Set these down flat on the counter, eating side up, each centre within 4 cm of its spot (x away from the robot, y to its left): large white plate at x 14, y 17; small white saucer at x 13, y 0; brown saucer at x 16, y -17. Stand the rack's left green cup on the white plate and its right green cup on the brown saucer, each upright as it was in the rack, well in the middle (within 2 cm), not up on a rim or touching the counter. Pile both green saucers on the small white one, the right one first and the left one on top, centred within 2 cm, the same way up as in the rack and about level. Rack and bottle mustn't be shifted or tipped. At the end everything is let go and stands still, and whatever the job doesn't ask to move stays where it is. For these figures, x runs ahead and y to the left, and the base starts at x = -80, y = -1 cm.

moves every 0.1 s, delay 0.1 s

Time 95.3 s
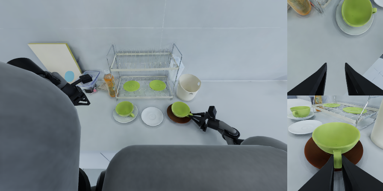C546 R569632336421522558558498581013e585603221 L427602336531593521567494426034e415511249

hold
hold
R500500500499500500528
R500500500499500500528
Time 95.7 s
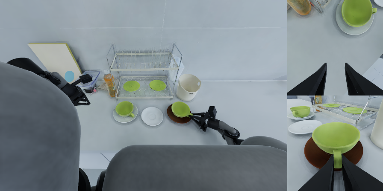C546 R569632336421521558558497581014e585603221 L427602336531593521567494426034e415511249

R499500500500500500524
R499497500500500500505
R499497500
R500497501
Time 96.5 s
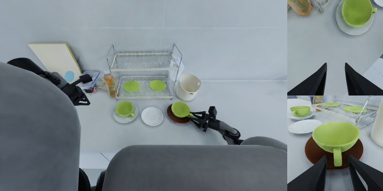C546 R571631335421522558559498581038e585603221 L427602336531593521567494426034e415511249

R500472501500496495500
R487472513500492491500
R481477521500491488500
R483483521501493489500
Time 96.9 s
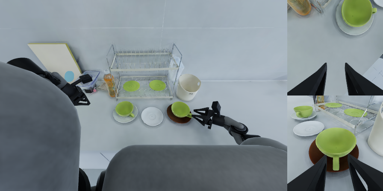C546 R570624336420530552554495584038e589601221 L428602336531593521567494426034e415511249

R481488522501494489500
R478494525500494486500
R482495520500494488500
R482490522502495487500
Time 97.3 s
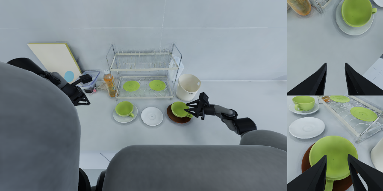C546 R560621344421543544543488589038e597598231 L427602336531593521567494426034e415511249

R479495524502496485500
R479495518502496488500
R483492520503497487500
R479496522503498483500
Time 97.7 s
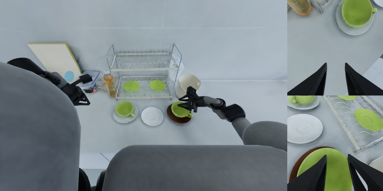C546 R552620352427555540535480592038e602594242 L427602336531593521567494426034e415511249

R482495515503498488500
R487490517506500488500
R484495520506502483500
R475498518506501482500e503482535
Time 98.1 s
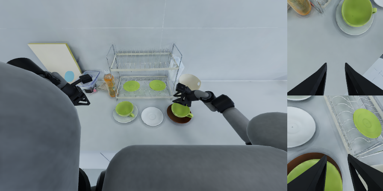C546 R545620358438567541529471591038e604590253 L427602336531593521567494426034e415511249

R480489522510502482500e501482536
R486487524512504482500
R486490522511505483500
R485492521511505484500
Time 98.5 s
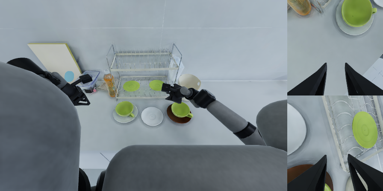C546 R536619364458575551522454586038e603585265 L427602336531593521567494426034e415511249

R486493520511505484500
R488492520511505485500
R488489521512505485500
R492491515509503491500
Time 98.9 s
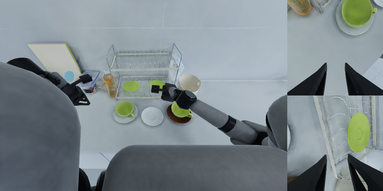C546 R530620370479576562515440578038e597583276 L427602336531593521567494426034e415511249

R492494512507502493500
R497495514508504490500e487492517
R492497511508503491500
R492494511507502493500
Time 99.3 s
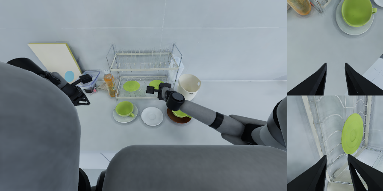C546 R528620374491572569510432572038e592582282 L427602336531593521567494426034e415511249

R496497510506503494500
R496499508505502494500
R495500507505502494500
R496499507505502494500
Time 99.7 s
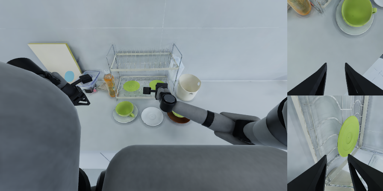C546 R526621377499567574506426567038e587582286 L427602336531593521567494426034e415511249

R496497507505501496500
R497496504503500499500
R500496502
R501497501
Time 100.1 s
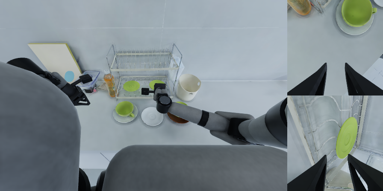C546 R525621379503564576503423564038e584582288 L427602336531593521567494426034e415511249

R501497501
R501498501
R501498501
R500498501
hold
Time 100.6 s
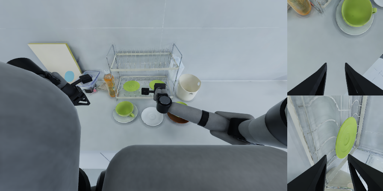C546 R525621379503564577503423564038e584582288 L427602336531593521567494426034e415511249

hold
R500500502500500499487
R501502505500501499487
R501503507500501500492
R499502507
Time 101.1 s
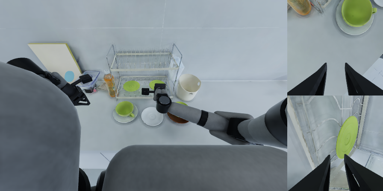C546 R525622380505564577503423564025e583582288 L427602336531593521567494426034e415511249

R499502507
R499503504
R499503504
R499504504
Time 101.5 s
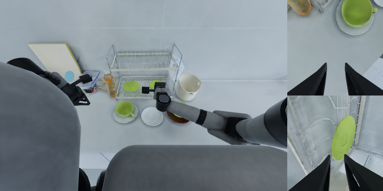C546 R526621383505562578503422562025e582582289 L427602336531593521567494426034e415511249

R499506505500500500500
R499506505
R499507505
R499504503
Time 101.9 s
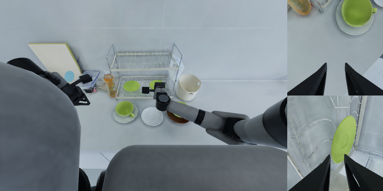C546 R526623385505562578502421562025e581583289 L427602336531593521567494426034e415511249

R498504503
R498505504
R499506505
R499506505
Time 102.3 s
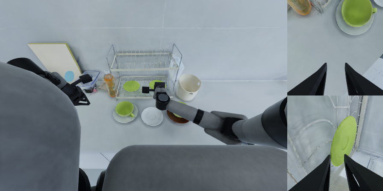C546 R526624387505562579502421562025e580584289 L427602336531593521567494426034e415511249

R499506505
R499504503
R498502500
R498502499
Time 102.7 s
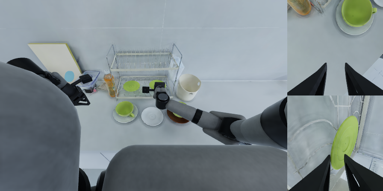C546 R526626389506562578502421562025e579584289 L427602336531593521567494426034e415511249

R498502499
R499502499
hold
hold
hold
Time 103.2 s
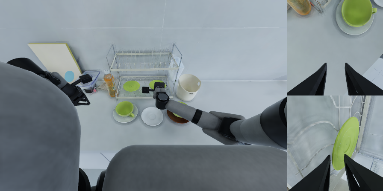C546 R526626388505562578503422562025e578584289 L427602336531593521567494426034e415511249

hold
hold
R500499500500500500474
R500499500500500500474
R500499500500500500487
